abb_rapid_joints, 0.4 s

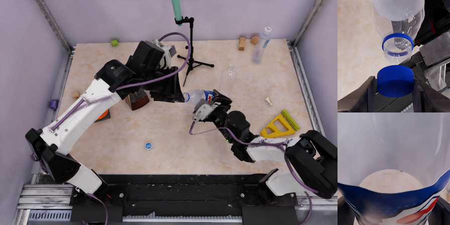R joints 40 78 19 57 11 -45, 327 -109 166, 87 48 -7, 38 -59 71, 61. L joints -42 89 98 -57 12 -34, 250 9 296, 35 -59 -73, -33 -80 50, 31. Camera -168 4 952, 48 4 -87, 1 -100 -4
T_ROB_R: MoveAbsJ [39.6,78.4,18.6,56.6,10.9,-45.5], vmax, fine, tool0;
T_ROB_R: g_MoveTo 61.1;
T_ROB_L: MoveAbsJ [-42.2,88.8,98.0,-57.4,11.6,-33.7], vmax, fine, tool0;
T_ROB_L: g_MoveTo 30.5;

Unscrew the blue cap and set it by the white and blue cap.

T_ROB_R: MoveAbsJ [39.5,78.5,18.9,57.1,10.3,-45.2], vmax, fine, tool0;
T_ROB_R: g_MoveTo 20.5;
T_ROB_L: MoveAbsJ [-41.4,88.8,100.1,-58.9,11.8,-33.8], vmax, fine, tool0;
T_ROB_L: g_MoveTo 0.0;
